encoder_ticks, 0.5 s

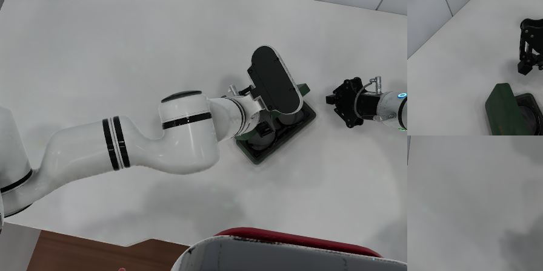R joints 41 99 -123 -43 -83 -37 234, 475 -128 51, 40 50 -77, -76 -29 -58, 0. L joints -43 -111 133 82 159 56 -195, 415 -1 86, 49 -31 -82, -77 -59 -23, 0. Camera 81 49 812, 34 6 -94, 18 -98 0
2516,3170,652,1554,1101,1623,4706,0,1562,782,3556,2983,3852,2689,-173,0

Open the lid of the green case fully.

2514,3170,652,1552,1100,1624,4707,0,1548,743,3630,2943,3908,2661,-264,0
